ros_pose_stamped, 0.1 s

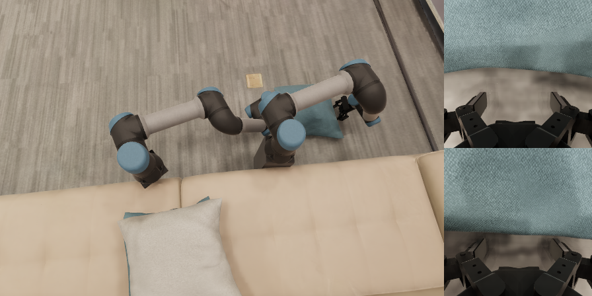R 310 -888 19, 3 43 -90, 100 -10 -1, 85. L 352 -472 32, -5 -37 -93, -100 9 2, 85. Camera -294 10 1534, 30 -5 -95, -15 -99 0
right_pose: {position: {x: 0.3101, y: -0.8882, z: 0.0192}, orientation: {x: -0.723, y: -0.653, z: -0.161, w: 0.155}}
right_gripper: {position: 0.0849}
left_pose: {position: {x: 0.3515, y: -0.4721, z: 0.0325}, orientation: {x: 0.664, y: -0.723, z: 0.123, w: 0.145}}
left_gripper: {position: 0.0848}

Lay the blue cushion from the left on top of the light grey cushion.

right_pose: {position: {x: 0.3129, y: -0.8836, z: 0.0222}, orientation: {x: -0.723, y: -0.654, z: -0.161, w: 0.155}}
right_gripper: {position: 0.0850}
left_pose: {position: {x: 0.3507, y: -0.4768, z: 0.0315}, orientation: {x: 0.663, y: -0.724, z: 0.124, w: 0.146}}
left_gripper: {position: 0.0849}
